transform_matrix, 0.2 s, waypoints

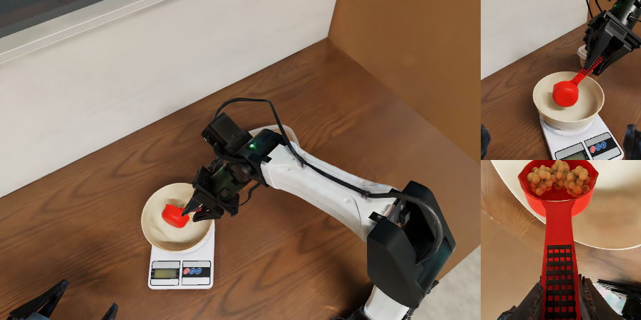R 378 -39 180, 8 76 -65, -74 -40 -55, 20. L 311 173 262, 55 -80 -24, -82 -57 0, 88. Camera 146 -7 792, 40 -27 -88, -55 -84 0
right matrix: 0.674 -0.735 0.076 0.378 -0.518 -0.397 0.758 -0.039 -0.527 -0.550 -0.648 0.180; gripper: 0.020
left matrix: 0.137 -0.823 0.551 0.311 -0.196 -0.568 -0.799 0.173 0.971 0.002 -0.239 0.262; gripper: 0.088

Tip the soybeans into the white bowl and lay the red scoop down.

right matrix: 0.589 -0.808 0.001 0.378 -0.436 -0.317 0.842 -0.040 -0.681 -0.496 -0.539 0.181; gripper: 0.000
left matrix: 0.137 -0.823 0.551 0.311 -0.196 -0.568 -0.799 0.173 0.971 0.001 -0.239 0.262
